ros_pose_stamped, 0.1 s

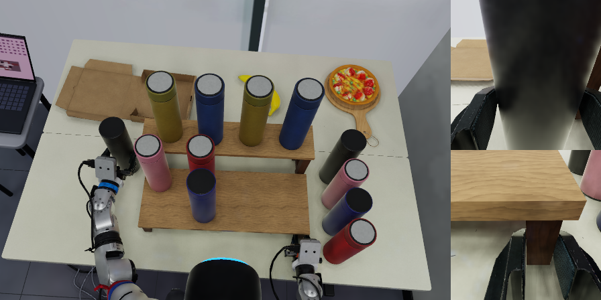R 256 -206 23, 96 0 -29, 0 -100 0, 20. L 443 294 103, 99 -12 -9, -12 -99 0, 63. Camera -10 11 1029, 45 0 -89, 4 -100 2
right_pose: {position: {x: 0.2557, y: -0.2056, z: 0.0231}, orientation: {x: -0.802, y: 0.001, z: -0.598, w: 0.001}}
right_gripper: {position: 0.0200}
left_pose: {position: {x: 0.4428, y: 0.2945, z: 0.1032}, orientation: {x: 0.737, y: -0.045, z: 0.673, w: 0.042}}
left_gripper: {position: 0.0635}

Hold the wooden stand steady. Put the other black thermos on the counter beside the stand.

right_pose: {position: {x: 0.2556, y: -0.2055, z: 0.0231}, orientation: {x: -0.802, y: 0.001, z: -0.597, w: 0.001}}
right_gripper: {position: 0.0000}
left_pose: {position: {x: 0.4427, y: 0.2925, z: 0.1013}, orientation: {x: 0.741, y: -0.046, z: 0.669, w: 0.044}}
left_gripper: {position: 0.0228}
